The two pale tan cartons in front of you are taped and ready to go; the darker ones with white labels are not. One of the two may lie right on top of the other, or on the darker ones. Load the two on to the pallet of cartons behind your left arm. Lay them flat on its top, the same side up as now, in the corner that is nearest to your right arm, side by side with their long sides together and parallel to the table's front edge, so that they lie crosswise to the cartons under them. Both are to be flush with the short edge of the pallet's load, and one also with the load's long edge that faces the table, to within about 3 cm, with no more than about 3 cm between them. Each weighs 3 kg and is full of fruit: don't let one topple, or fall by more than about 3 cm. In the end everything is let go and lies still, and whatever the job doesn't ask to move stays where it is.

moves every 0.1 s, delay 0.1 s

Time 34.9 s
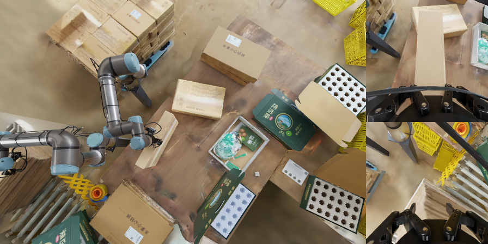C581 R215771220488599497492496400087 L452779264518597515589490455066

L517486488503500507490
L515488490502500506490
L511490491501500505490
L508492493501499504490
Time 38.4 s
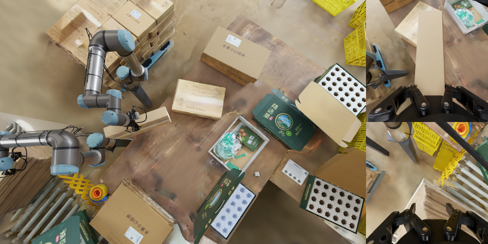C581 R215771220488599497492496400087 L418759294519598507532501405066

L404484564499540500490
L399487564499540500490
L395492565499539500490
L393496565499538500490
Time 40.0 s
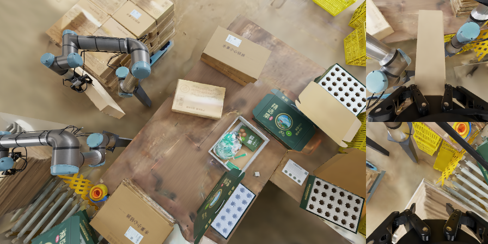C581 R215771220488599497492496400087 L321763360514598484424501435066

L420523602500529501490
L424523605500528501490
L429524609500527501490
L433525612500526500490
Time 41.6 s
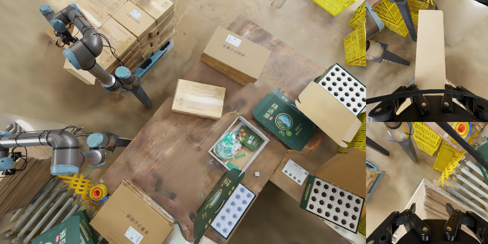C581 R215771220488599497492496400087 L264792469498598479401500512066

L468535622500519500490
L470535619501519500490
L474533610501518501490
L477530603501517501490
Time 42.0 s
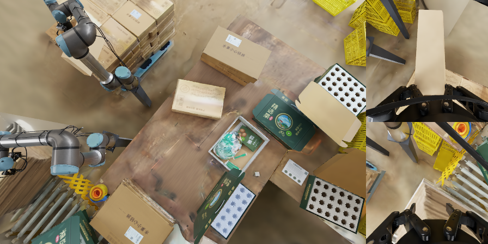C581 R215771220488599497492496400087 L257799494495598479403501525066

L481527591501515501490
L484523581501513501490
L488519569501511501490
L491515558501509501490
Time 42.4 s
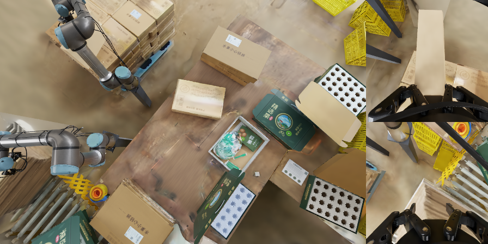C581 R215771220488599497492496400087 L253806515492598480407501538066

L493511545501507500490
L495507535501505500490
L497504524501503500490
L498501516
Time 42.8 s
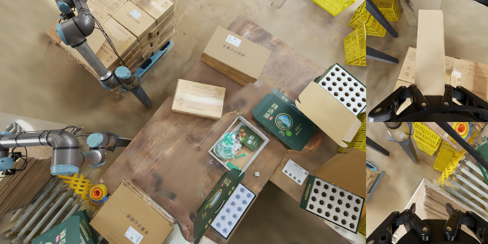C581 R215771220488599497492496400087 L251810526491598481410500544066

L499500510
L500499507
L500498505
L500498505
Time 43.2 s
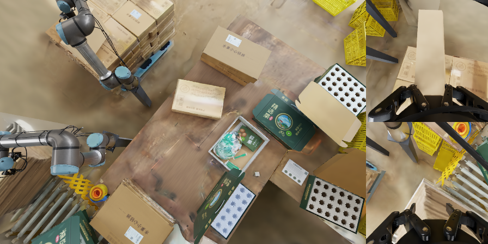C581 R215771220488599497492496400087 L250811529491598481410501545066

L500498505
L500498505
L500497505
L500497504
L500497504
L500497504
L500497504
L500497504
L501498504501500502490
L502499503
L506502501502500504490
L509504499502500505490
L513508497504500506490
L517511496504500508490
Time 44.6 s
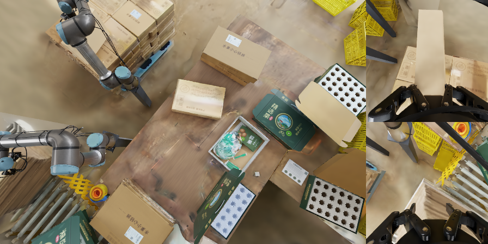C581 R215771220488599497492496400087 L252812528489598481411499545066

L521514493506500510490
L525515491506500511490
L534512486509500515490
L542510482510500519490
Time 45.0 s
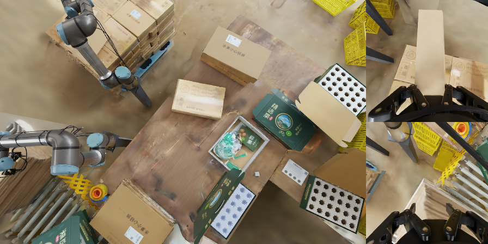C581 R215771220488599497492496400087 L256816526482597485411491545066

L549508478512500522490
L555508475513499525490
L558511473513499527490
L559513472512499528490
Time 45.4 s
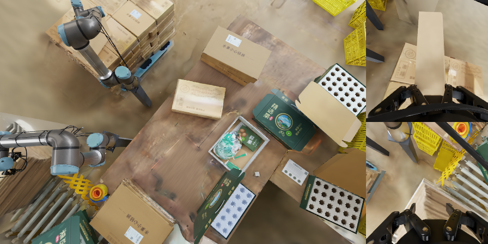C581 R215771220488599497492496400087 L268819520466594492414473543066

L558517472512498529490
L557521473511498529490
L555525473510497529490
L553529474510496529490
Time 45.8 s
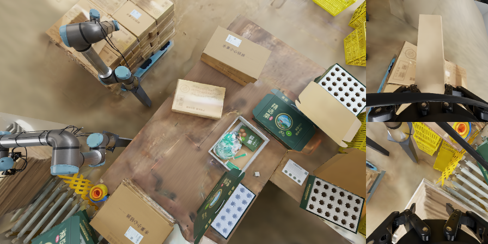C581 R215771220488599497492496400087 L283824512443582500424447538066

L551533475510496529490
L549536475510495529490
L547540477510495529490
L545543477510495529490
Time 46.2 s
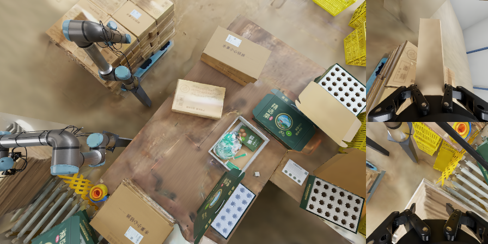C581 R215771220488599497492496400087 L294831507427568502436430531066

L542547479510495529490
L540550480510495529490
L537554482511496529490
L534556483511496529490
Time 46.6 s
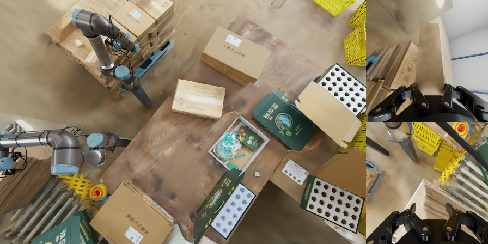C581 R215771220488599497492496400087 L305843501413549502453415522067

L531559485512497529490
L528561486513498528490
L524561489513500527490
L520560491513501526490
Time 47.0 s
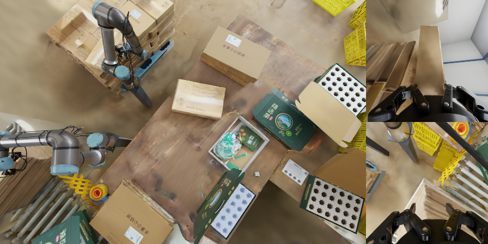C581 R215771220488599497492496400087 L312857497404527502473405513067

L515554493511501523490
L512548495510501520490
L508538496507501515490
L506529497505501511490
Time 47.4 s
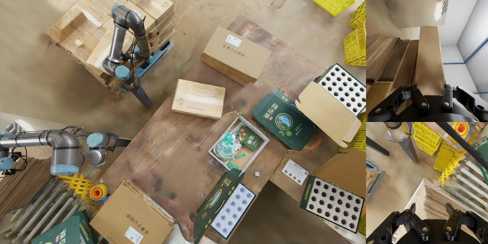C581 R215771220488599497492496400087 L317871495400506504494400503067

L504518498503501507521
L502511499502500504521
L501506499501500502521
L501503499500500501521
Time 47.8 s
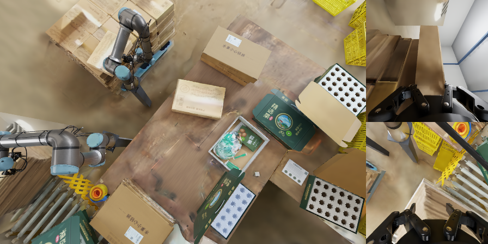C581 R215771220488599497492496400087 L317875495400501504499400500067

L501502499500500501521
L501501499500500501508
hold
hold
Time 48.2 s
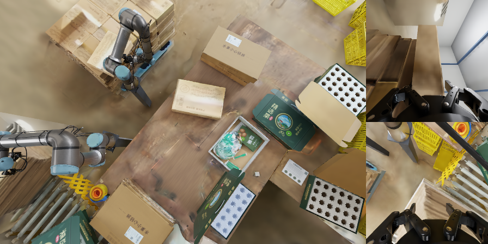C581 R215771220488599497492496400087 L317876495400500504500400500087

hold
hold
hold
hold
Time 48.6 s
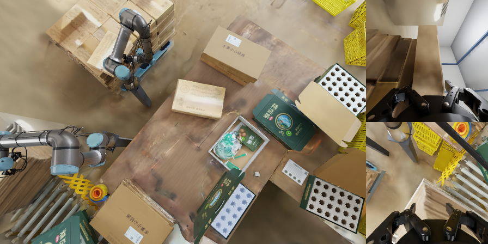C581 R215771220488599497492496400087 L318876495400500504500400500087

hold
L501501500
L502503500
L512504500
L523505499
L537504498
L548503498
L554502495502497496500
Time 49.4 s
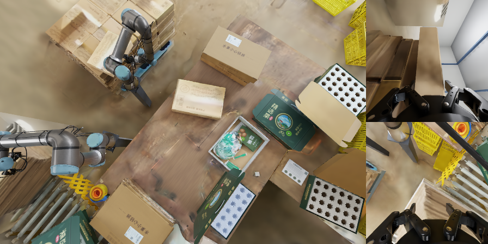C581 R215771220488599497492496400087 L322877495400500504500400500087

L557502492504495493500
L553504485510487482500
L549506480516480472500
L538509478521474463500
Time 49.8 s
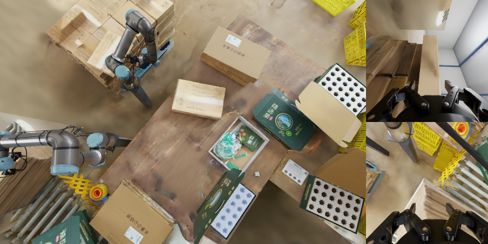C581 R215771220488599497492496400087 L335877493400506500494400496087

L529510477523471457500
L519510480525468454500
L511510483525467452500
L507508487526467451500
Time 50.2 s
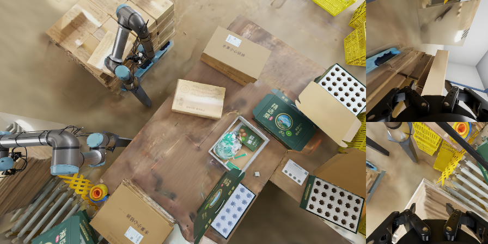C581 R215771220488599497492496400087 L343880487410539481466410473087

L505505489526467451500
L504501491528468451500
L503497492528468451500
L495493496530469452500
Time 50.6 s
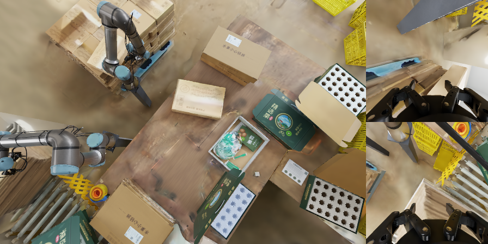C581 R215771220488599497492496400087 L344882484441576472446437444087

L487491499531470453500
L472489506531473459500
L460489512530477464500
L456490516523483475500
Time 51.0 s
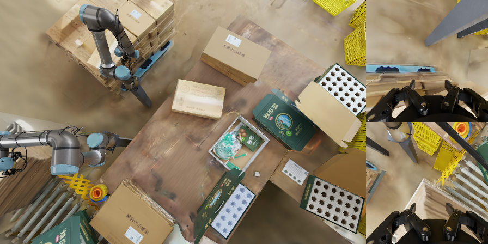C581 R215771220488599497492496400087 L340881483485598486448480417087

L455492518517489484500
L459494516510494491500
L463496516506497496500
L464496515503499498500
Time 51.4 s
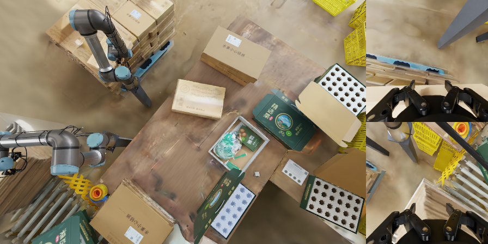C581 R215771220488599497492496400087 L331879487499600498454498411087

L464496515
L456496517501502500500
L451496520
L443497524500503500500
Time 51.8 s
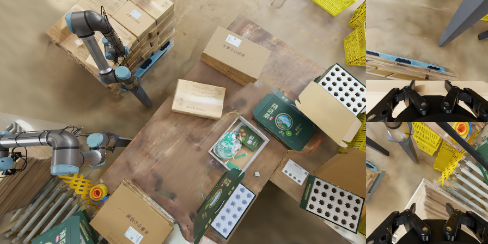C581 R215771220488599497492496400087 L323878490500600500454500411087

L437498527500504500500
L432498530500504500500
L429498531500504501500
L427498532500505501500
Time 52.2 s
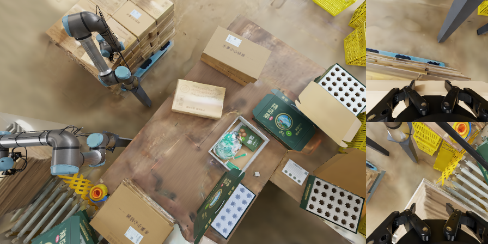C581 R215771220488599497492496400087 L309878497501600499452500412087

L426498533501505501500
L426499534501505501500
L426499535501504500500
L427499536500504500500
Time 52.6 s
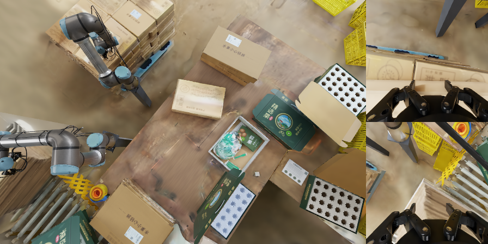C581 R215771220488599497492496400087 L292878504500600500448500415087

L427498536500504500500
L428498537500504500500
L428498537500505501500
L428498538500505501500
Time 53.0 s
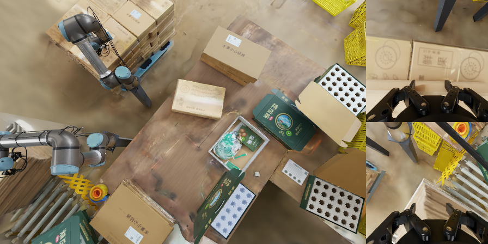C581 R215771220488599497492496400087 L275877513501600499445500416087

L428498538501505501500
L429498539501505501500
L430498539501504501500
L434498538500504500500
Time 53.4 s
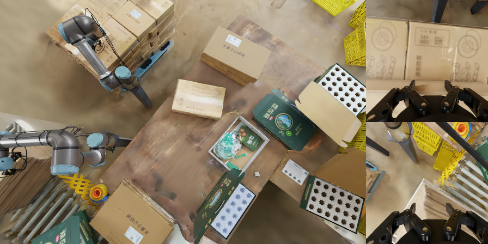C581 R215771220488599497492496400087 L259877522500600500441500419087

L438498536500504500500
L446499532500503500500
L453499528
L462499522500502501500
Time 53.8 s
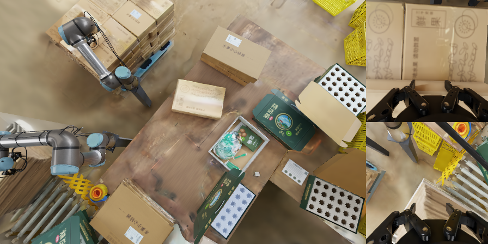C581 R215771220488599497492496400087 L245877531501600499439500421087

L469499518
L477499513
L482499510
L491499504
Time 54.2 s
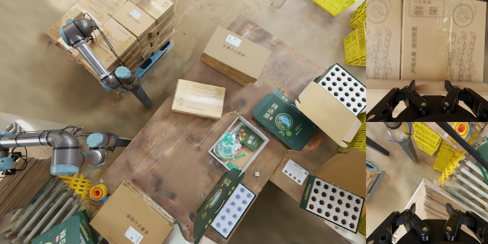C581 R215771220488599497492496400087 L237877535500600499438500422087

L498499499
L508499491
L516499484
L518498483
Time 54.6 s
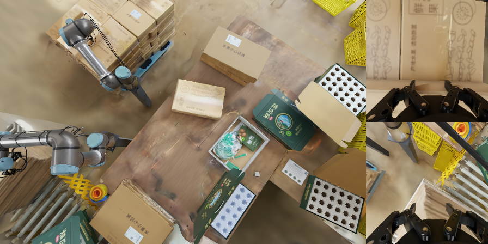C581 R215771220488599497492496400087 L236877535500600499438499422087

L518498484
L513498489
L508498493
L504498496
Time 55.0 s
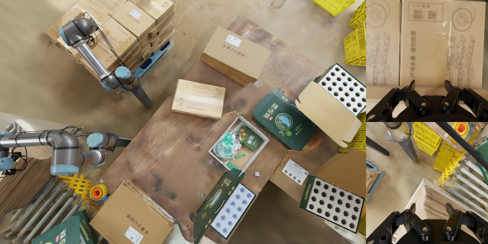C581 R215771220488599497492496400087 L241877532500600499438499422087

L502499498
hold
hold
hold
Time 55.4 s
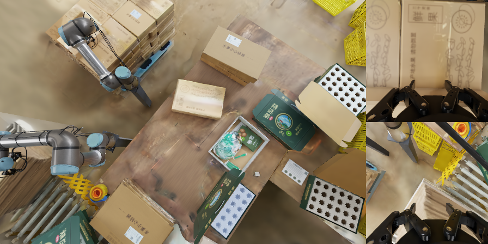C581 R215771220488599497492496400087 L242877531500600499438499422087

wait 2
L500498494500499498500
L501497487500497497500
L505493468499492493500
L509489451499486490500
L517483426498479486500
